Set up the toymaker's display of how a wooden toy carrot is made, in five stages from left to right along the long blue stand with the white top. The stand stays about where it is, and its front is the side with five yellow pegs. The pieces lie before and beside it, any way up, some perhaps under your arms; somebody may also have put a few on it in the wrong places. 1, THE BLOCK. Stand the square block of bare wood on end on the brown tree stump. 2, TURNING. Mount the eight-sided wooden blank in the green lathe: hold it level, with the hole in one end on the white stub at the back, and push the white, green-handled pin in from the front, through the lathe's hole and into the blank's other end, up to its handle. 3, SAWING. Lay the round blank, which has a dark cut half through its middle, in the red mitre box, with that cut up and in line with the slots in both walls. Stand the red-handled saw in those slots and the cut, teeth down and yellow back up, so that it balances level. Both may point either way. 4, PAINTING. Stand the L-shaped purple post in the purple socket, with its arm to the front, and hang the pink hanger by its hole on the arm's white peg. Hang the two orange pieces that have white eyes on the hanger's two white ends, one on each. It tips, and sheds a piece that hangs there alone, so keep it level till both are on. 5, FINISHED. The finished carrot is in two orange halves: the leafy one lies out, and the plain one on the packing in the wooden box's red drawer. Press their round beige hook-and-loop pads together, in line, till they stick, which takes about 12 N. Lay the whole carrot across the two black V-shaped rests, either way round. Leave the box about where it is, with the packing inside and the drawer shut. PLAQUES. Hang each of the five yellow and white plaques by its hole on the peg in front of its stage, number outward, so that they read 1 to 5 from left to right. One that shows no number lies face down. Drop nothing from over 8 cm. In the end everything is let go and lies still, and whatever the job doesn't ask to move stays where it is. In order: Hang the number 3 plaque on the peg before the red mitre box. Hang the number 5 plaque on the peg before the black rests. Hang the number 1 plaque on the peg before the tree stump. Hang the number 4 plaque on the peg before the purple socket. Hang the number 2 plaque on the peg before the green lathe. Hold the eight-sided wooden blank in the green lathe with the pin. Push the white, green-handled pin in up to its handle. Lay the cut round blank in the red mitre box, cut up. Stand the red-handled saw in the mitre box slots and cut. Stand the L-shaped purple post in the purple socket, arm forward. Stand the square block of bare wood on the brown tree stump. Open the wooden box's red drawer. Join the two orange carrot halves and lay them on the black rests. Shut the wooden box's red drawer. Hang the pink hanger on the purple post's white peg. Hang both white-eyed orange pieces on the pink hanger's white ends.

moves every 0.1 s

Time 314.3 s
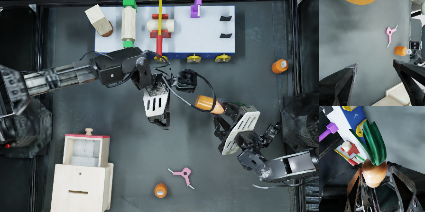C585 R530679264467560573466564431038 L495688251530576442494441419058

R539476547485536513490 L455509501504528486500
R534481548484535513490 L449510500504532485500
R524486549484535514490 L446511499504534484500
R516487550485535515490 L445512499505534485500
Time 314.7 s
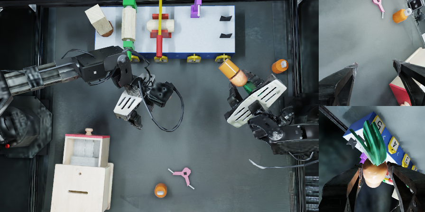C585 R542673282489570570430545444038 L478690250521575438450453427058

R507493552485534515490 L444513499505534485500
R501497554485533515490 L444513499505534485500
R493505558485533515490 L444513499504534485500
R488510561486534515490 L443513499504534485500
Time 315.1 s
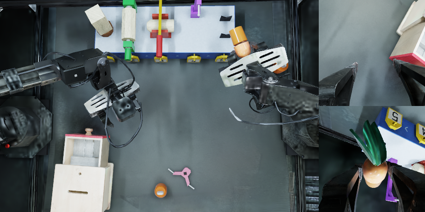C585 R544673302504582558407524473038 L459693249510578438415474454058

R484516557488529514490 L444513499505534485500
R482520551490525513490 L443514499505534486500
R484522534493516509490 L448517496504531488500
R486521522496509506490 L453519494504527490500
